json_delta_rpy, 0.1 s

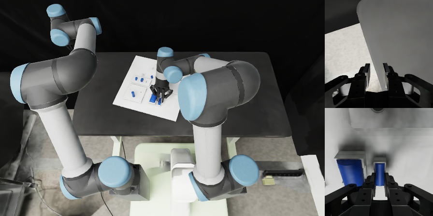R 426 79 38, -36 12 -93, -31 -95 0, 13. L 690 553 135, 1 1 -100, -30 -95 -1, 21. Camera -144 47 1025, 46 2 -89, -1 -100 -2

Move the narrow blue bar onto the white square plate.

{"right": {"position": {"x": 0.8, "y": 0.0, "z": 6.3}, "grip": 0.00}}
